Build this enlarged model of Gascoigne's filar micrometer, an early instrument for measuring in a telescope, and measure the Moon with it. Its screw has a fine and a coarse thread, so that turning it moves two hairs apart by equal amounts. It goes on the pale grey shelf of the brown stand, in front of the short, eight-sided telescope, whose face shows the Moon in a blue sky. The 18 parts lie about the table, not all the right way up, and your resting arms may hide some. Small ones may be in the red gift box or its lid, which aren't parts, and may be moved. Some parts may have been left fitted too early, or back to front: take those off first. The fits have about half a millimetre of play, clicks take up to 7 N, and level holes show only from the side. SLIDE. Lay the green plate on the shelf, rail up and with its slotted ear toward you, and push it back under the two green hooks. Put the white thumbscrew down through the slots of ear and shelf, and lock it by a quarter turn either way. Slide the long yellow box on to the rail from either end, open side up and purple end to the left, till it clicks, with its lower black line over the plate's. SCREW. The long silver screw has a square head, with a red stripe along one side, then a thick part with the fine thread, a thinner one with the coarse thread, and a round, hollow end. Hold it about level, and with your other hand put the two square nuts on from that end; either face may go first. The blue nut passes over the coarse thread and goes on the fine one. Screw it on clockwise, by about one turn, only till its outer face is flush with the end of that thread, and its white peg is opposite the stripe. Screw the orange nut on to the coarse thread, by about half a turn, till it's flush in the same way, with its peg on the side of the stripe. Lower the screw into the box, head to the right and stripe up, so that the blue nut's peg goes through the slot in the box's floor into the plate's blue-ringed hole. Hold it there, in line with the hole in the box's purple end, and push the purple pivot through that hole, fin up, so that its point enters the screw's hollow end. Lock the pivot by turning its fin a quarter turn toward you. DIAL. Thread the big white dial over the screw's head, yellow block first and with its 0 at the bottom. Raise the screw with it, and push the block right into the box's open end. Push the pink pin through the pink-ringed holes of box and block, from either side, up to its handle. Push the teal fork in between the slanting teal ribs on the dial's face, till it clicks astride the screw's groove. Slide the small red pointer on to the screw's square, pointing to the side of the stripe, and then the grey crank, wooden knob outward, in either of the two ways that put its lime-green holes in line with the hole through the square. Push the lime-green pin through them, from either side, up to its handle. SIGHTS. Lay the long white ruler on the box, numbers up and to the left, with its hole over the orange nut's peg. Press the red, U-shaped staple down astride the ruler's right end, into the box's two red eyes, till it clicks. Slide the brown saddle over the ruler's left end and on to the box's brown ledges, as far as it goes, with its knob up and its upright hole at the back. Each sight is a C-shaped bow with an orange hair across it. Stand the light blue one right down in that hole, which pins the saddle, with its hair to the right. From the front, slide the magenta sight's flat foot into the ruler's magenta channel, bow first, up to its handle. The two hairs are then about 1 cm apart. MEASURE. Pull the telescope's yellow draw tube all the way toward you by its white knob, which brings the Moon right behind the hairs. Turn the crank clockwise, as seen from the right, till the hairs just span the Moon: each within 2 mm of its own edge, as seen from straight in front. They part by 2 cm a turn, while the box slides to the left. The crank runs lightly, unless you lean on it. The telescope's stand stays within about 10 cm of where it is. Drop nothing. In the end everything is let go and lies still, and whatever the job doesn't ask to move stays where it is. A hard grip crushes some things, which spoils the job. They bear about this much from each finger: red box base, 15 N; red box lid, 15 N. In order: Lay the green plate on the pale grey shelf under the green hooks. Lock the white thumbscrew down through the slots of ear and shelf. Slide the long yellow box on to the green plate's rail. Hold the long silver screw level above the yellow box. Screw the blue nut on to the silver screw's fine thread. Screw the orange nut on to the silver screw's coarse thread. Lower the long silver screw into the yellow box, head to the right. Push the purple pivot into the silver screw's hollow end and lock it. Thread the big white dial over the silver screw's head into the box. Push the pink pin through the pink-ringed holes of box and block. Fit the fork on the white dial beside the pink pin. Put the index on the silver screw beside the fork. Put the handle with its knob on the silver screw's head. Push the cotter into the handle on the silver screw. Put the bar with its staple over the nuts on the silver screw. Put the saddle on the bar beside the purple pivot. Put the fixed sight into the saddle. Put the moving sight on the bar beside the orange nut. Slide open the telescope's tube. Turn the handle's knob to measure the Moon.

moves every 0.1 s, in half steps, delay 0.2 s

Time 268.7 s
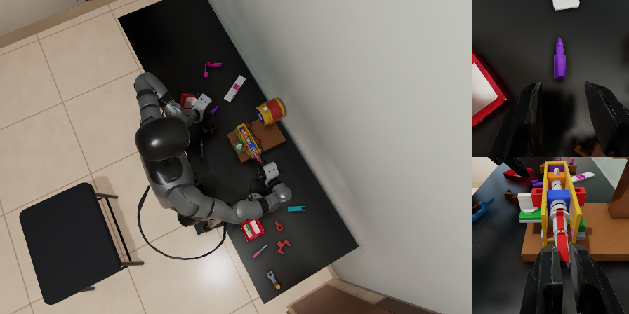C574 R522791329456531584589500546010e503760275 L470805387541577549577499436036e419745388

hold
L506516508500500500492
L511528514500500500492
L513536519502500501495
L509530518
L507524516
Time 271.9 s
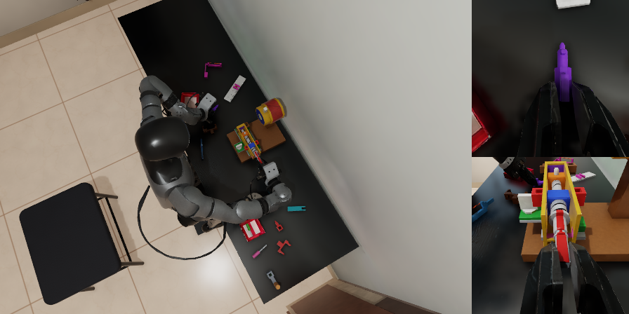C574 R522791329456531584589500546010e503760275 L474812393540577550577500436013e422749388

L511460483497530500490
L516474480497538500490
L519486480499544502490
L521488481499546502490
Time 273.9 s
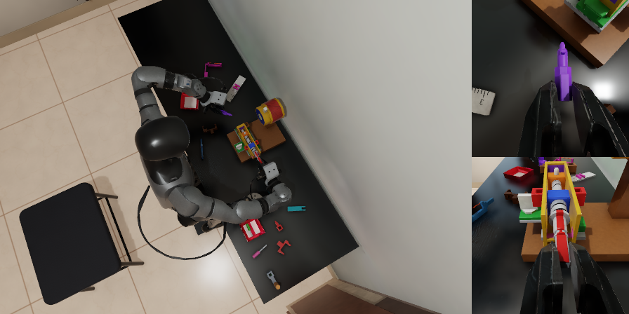C574 R522791329456531584589500546010e503760275 L487794380559577476465497406013e420735388

L520482498505544497490
L521482496504546495490
L521480496504546495490e530530504
L521480496504546495490e535532505
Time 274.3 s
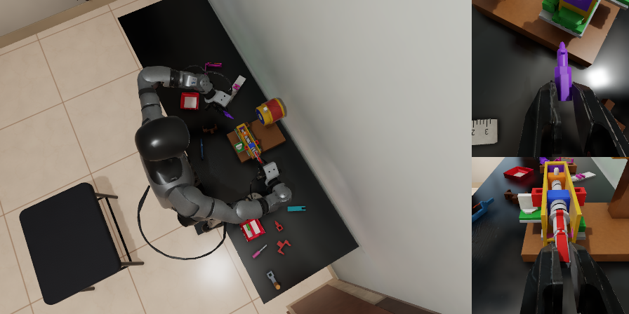C574 R522791329456531584589500546010e503760275 L490793378550577461441497420014e424738389

L524476499505544494490
L526474500505544494490
L525484497502530494490
L523494498503518497490
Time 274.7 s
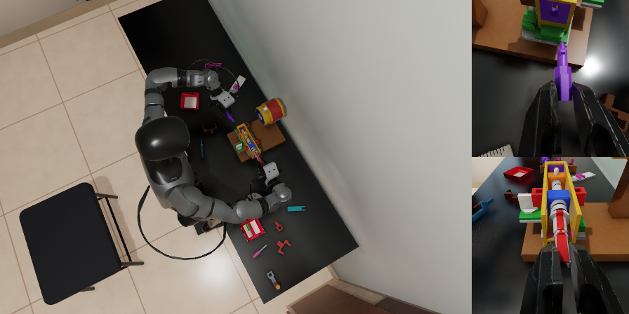C574 R522791329456531584589500546010e503760275 L493790375535577446418498443014e431744390

L518500497501508498490
L519500495501506496490
L518498497
L518496497501504496490
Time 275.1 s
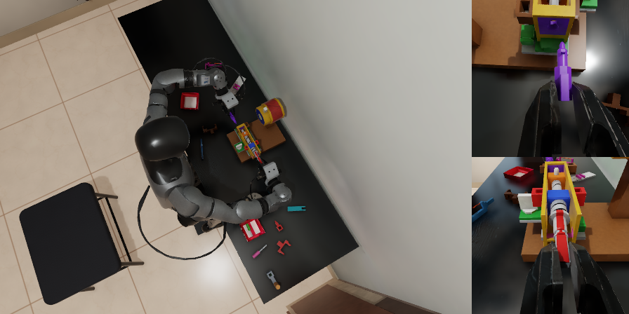C574 R522791329456531584589500546010e503760275 L495791374531577444414498450014e436746390

L515494497
L515494497501504496490
L515494497500504497490
L514494499
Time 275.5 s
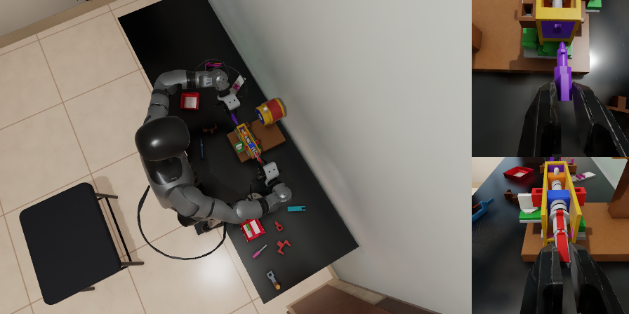C574 R522791329456531584589500546010e503760275 L497792374530577444413498451014e438747389

L510492500
L507490501
L507490501
L508490499
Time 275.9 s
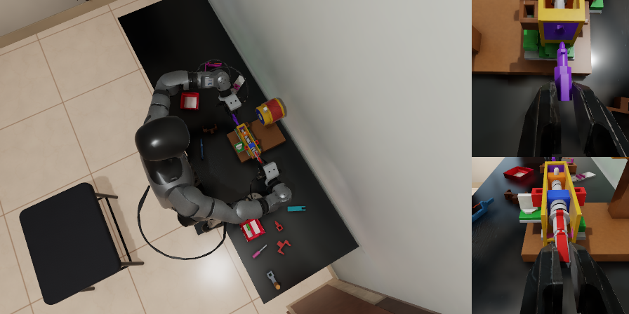C574 R522791329456531584589500546010e503760275 L498793373529577443412498452014e439748389

L508490499
L507492501
L504494501
L503496500
L503496500
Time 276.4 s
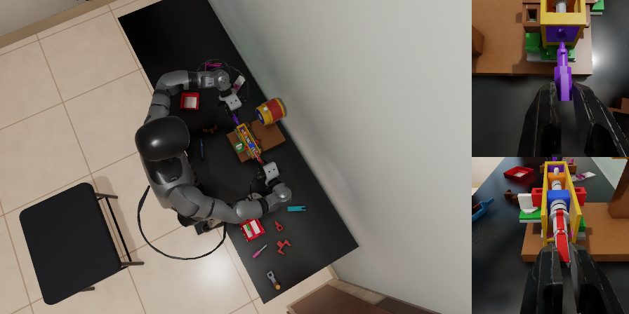C574 R522791329456531584589500546010e503760275 L499792373529577443412499452014e439747389

hold
hold
hold
hold
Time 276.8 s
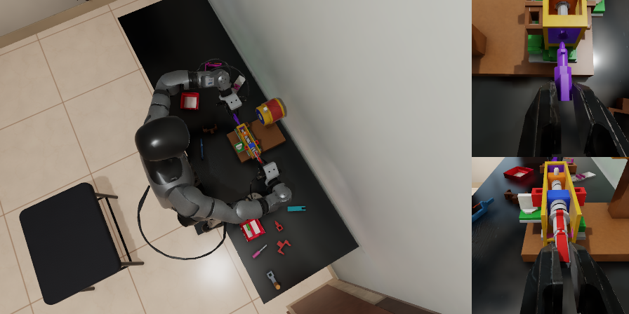C574 R522791329456531584589500546010e503760275 L499791373530577443412499452014e439747389

L500500497
L502500494
L502500491
L504500493
L504500493
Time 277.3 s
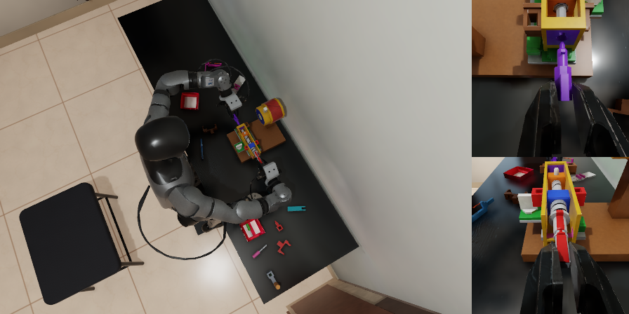C574 R522791329456531584589500546010e503760275 L499791373530577443412499453014e440747389

L504500493
L504500493
L504500493
L504500493
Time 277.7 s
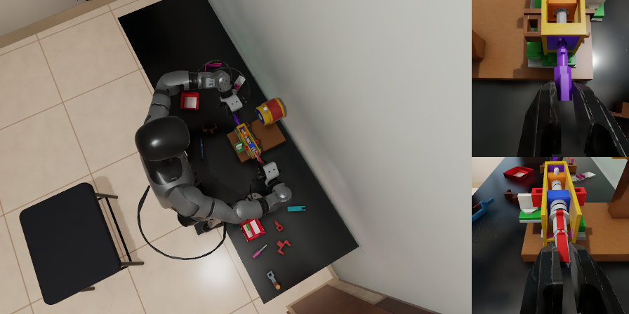C574 R522791329456531584589500546010e503760275 L500791372530577443412499453014e440747389

L502502494
L501502496
L501502496
L501502496
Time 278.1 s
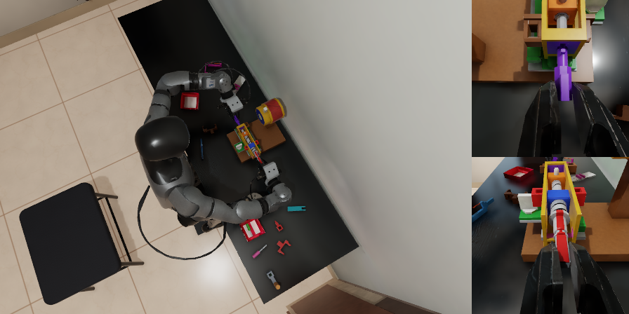C574 R522791329456531584589500546010e503760275 L500791371530577443412499453014e440747389

L501502496
L502502494
L503500490
L502500491
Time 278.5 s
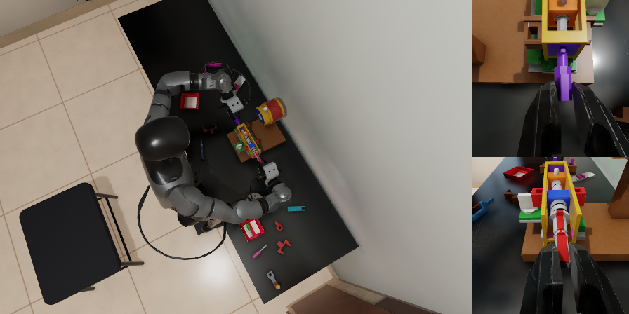C574 R522791329456531584589500546010e503760275 L500791370530577443412499453014e440747389

L501500496
hold
hold
R500500497 L501500496
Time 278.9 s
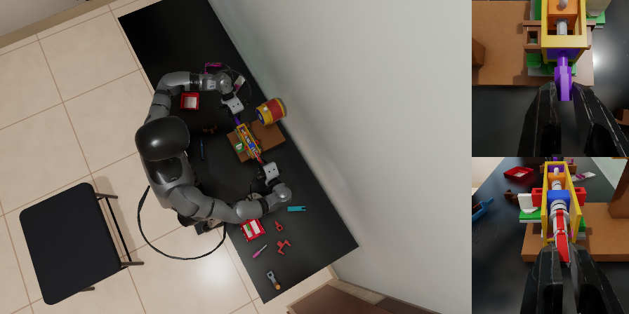C574 R522791329456531584589500546010e503760275 L501791369530577444412499453014e441747389

R501498496 L504500493
R501498496 L504500493
R503498497 L503500490
L503500490
L503502490
L504502493
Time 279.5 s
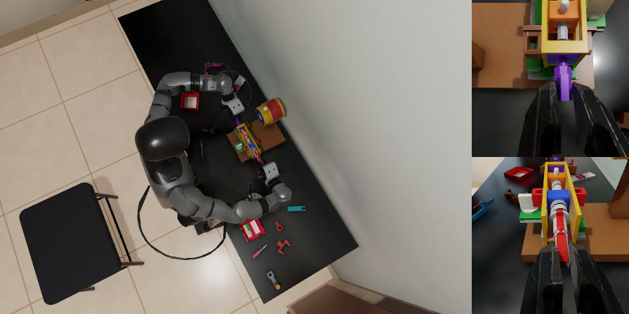C574 R522791329456531584589500546010e503760275 L501791368530577444412500453014e441748389

R503500497 L502500491499502502490
L502500491
L502500494
hold
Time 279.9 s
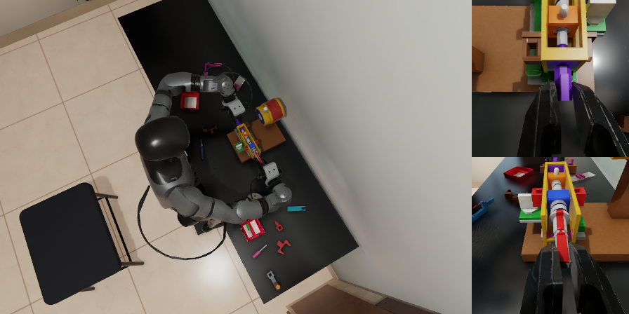C574 R522791329456531584589500546010e503760275 L502792367530577443412499453014e442748389

hold
hold
hold
L500502497507500485490
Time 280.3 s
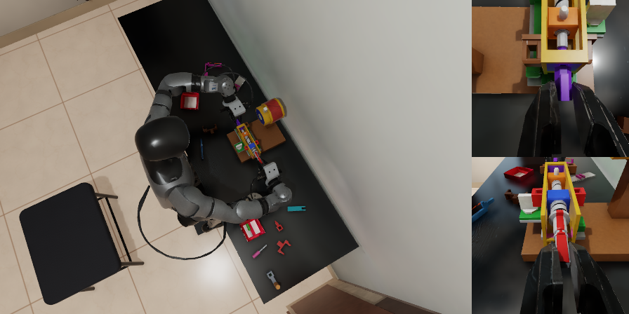C574 R522791329456530584589500546010e503760275 L502792367529577443412499453014e441748389

L501502498516500471490
L501500498519500461490
L503500497520502460490
L503500497521502458490
L503500497523502459490
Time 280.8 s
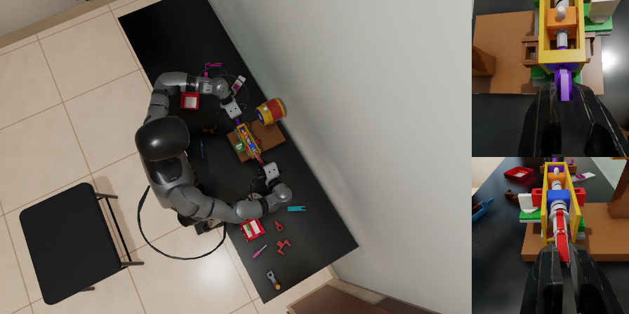C574 R522791329456530584589500546010e503760275 L502792367542575449413516453014e437747390

L503500497522500461490
L503500497522500461490
L503500497520500460490
L501500498521500458490
